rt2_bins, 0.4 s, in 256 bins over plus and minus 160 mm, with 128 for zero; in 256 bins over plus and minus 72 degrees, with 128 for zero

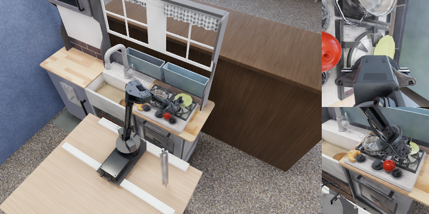R 340 -81 36, 74 11 -66, 66 8 75, 33. Camera -341 -388 958, 52 33 -79, 53 -85 0

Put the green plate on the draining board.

0 136 130 128 128 128 128 131
